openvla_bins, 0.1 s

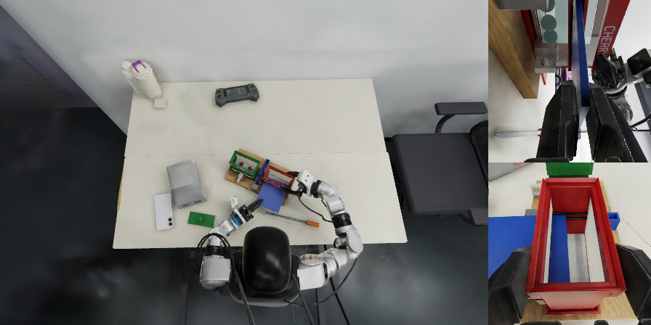R 166 74 1032, -81 -22 54, 43 -85 31, 58. L 66 153 1043, 80 -56 21, 1 -33 -94, 5. Camera 1104, -1 -34 -94

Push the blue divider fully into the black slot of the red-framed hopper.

128 128 128 128 128 128 56 129 126 129 128 128 128 0
